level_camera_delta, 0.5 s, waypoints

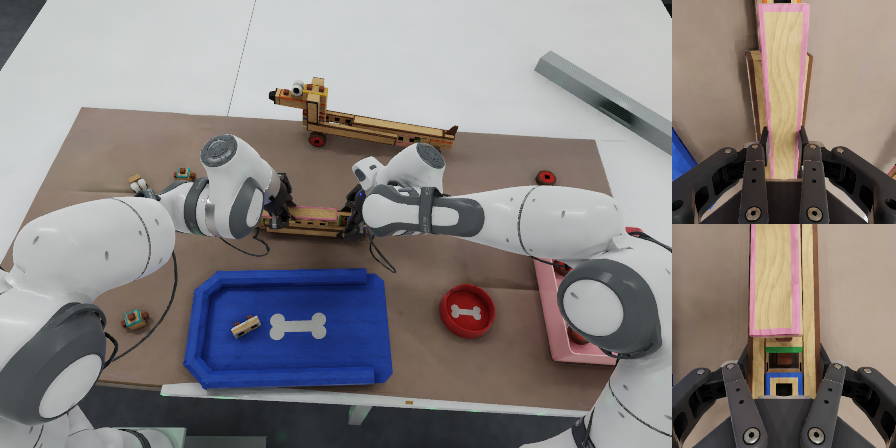R 33 950 563, -50 87 4, 7 0 100, 64. L -94 888 563, 28 93 23, 5 -26 97, 31. Camera 975, 2 86 51, 100 -2 0

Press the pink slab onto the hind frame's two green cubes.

R500502501500501500460 L500502497502501500469
